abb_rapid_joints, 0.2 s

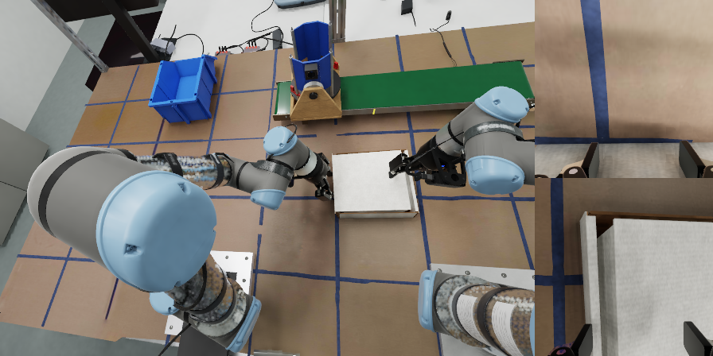R joints 82 -96 138 -127 -70 -190, 354 -192 77, -2 37 -93, -4 93 37, 77. L joints -110 -105 -135 -22 70 247, 347 10 28, 1 -37 -93, 100 4 0, 70. Camera -2 2 859, 40 24 -89, 9 -97 -22
T_ROB_R: MoveAbsJ [82.3,-96.4,137.9,-127.0,-70.0,-190.1], vmax, fine, tool0;
T_ROB_R: g_MoveTo 76.8;
T_ROB_L: MoveAbsJ [-109.6,-105.1,-134.6,-21.5,70.1,247.4], vmax, fine, tool0;
T_ROB_L: g_MoveTo 70.2;

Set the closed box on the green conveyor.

T_ROB_R: MoveAbsJ [82.6,-94.8,138.6,-129.3,-70.0,-189.8], vmax, fine, tool0;
T_ROB_R: g_MoveTo 87.4;
T_ROB_L: g_MoveTo 69.9;
